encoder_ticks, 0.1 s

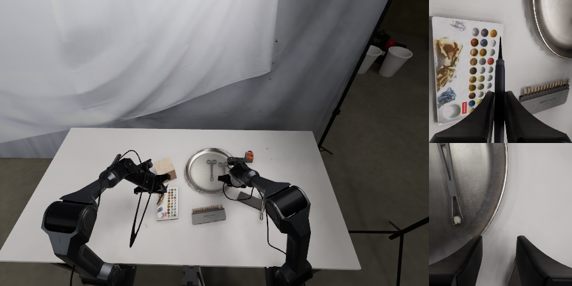R joints 34 112 -67 -18 37 48, 377 -151 57, 31 -4 -95, -12 -99 0, 31. L joints -10 99 -58 -34 52 4, 315 164 110, 8 -44 -89, 17 -88 45, 9. Camera -117 -53 956, 63 0 -78, 0 -100 0
2435,3325,1291,1848,2465,2596,31,1932,3176,1384,1662,2637,2096,9

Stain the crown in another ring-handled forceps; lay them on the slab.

2458,3369,1177,1872,2521,2564,38,1932,3176,1384,1662,2637,2096,0
